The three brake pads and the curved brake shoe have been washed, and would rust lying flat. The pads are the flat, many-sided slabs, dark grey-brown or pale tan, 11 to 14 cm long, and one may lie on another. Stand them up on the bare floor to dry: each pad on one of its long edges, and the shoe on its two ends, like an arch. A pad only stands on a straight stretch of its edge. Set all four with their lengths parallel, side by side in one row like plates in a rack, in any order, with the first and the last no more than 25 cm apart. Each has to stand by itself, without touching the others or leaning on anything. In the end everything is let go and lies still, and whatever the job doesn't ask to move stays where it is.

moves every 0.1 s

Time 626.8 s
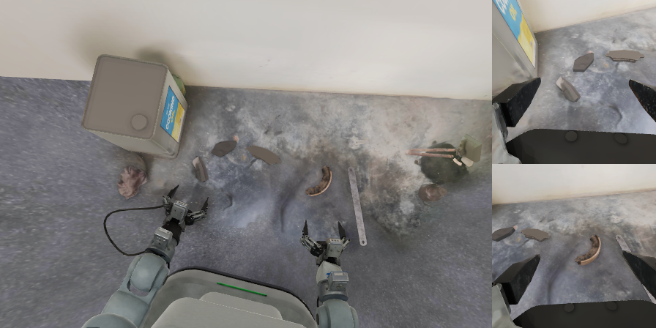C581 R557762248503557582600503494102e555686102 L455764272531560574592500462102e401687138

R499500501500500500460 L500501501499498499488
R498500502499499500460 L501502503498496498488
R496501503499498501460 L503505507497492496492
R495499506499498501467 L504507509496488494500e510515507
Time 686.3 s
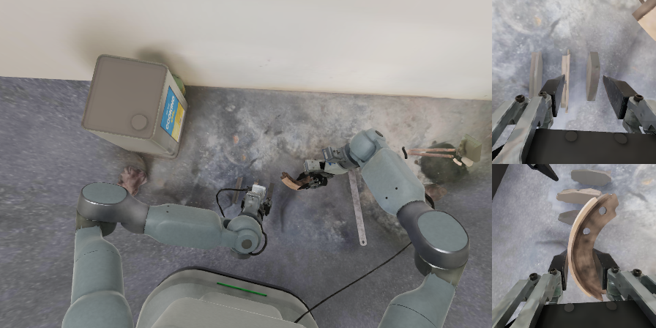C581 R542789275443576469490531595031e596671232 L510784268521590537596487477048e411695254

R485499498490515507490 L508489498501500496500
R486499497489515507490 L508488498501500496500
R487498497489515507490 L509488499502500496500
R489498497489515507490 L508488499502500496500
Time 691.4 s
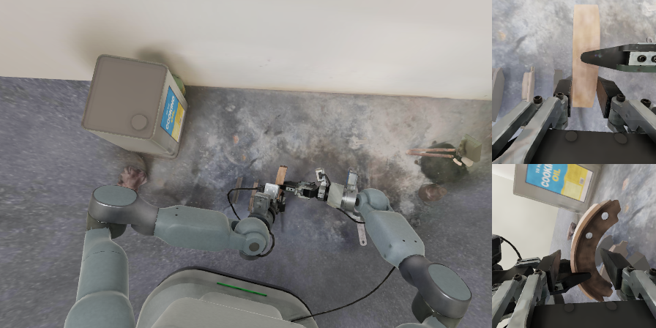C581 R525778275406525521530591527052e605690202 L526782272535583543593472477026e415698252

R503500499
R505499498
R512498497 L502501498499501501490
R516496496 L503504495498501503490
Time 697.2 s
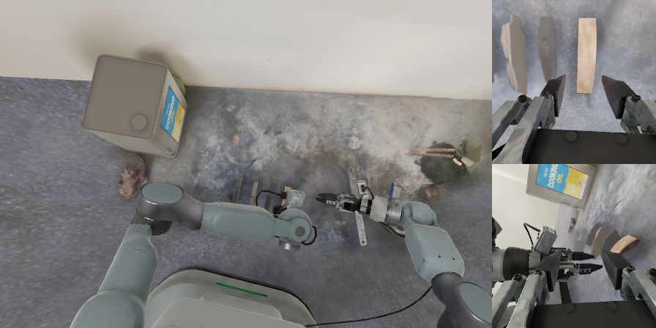C581 R556772264406525521530591527052e614682194 L531793257505599516597498478045e442701255

L485459504
L480462505
L480474505e478479518
L486482503e485478519
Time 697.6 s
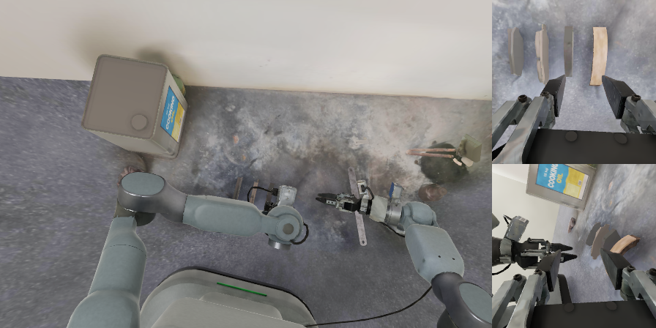C581 R556772264406525521530591527052e614682194 L523780259506599516598497478045e433695260

L492491503
L498497501
hold
hold
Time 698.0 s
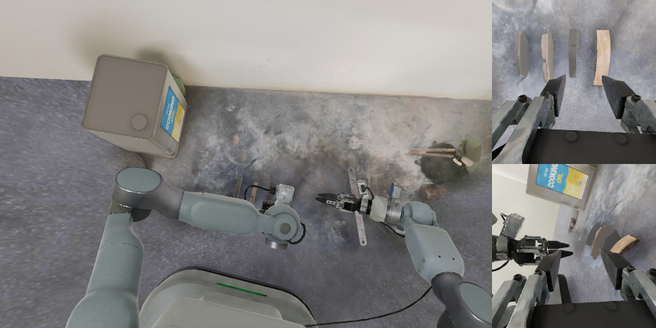C581 R556772264406525521530591527052e614682194 L522779260506598516597497478045e432692263

hold
hold
hold
hold
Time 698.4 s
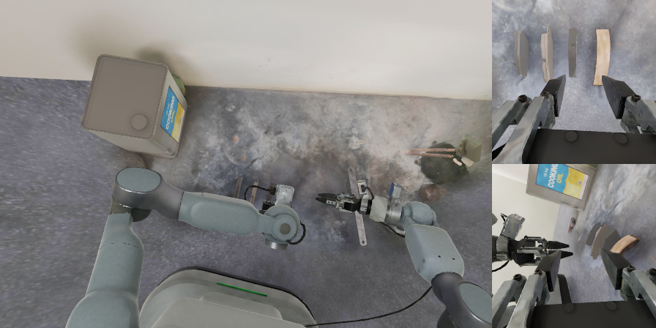C581 R556772264406525521530591527052e614682194 L522779260507598516597497478045e432692263

hold
hold
hold
hold
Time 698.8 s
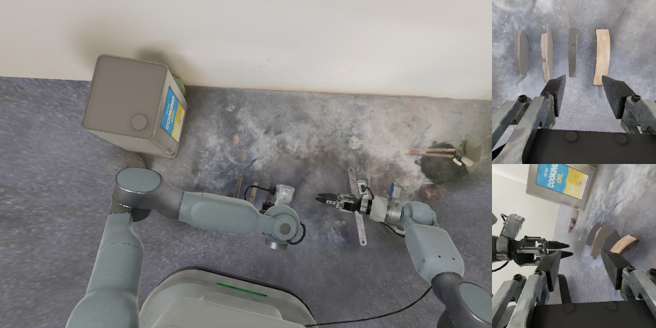C581 R556772264406525521530591527052e614682194 L522779260507598516597497478045e432692263

hold
hold
hold
hold
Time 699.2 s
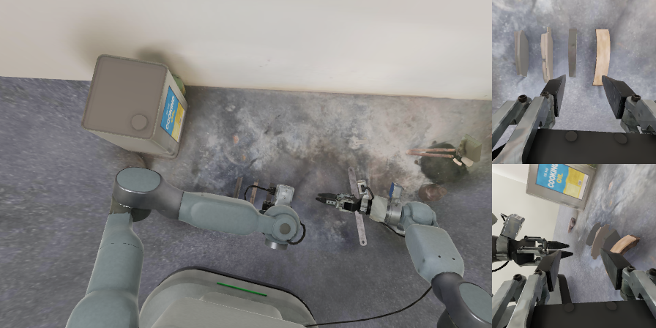C581 R556772264406525521530591527052e614682194 L522779260507598516597497478045e432692263

done
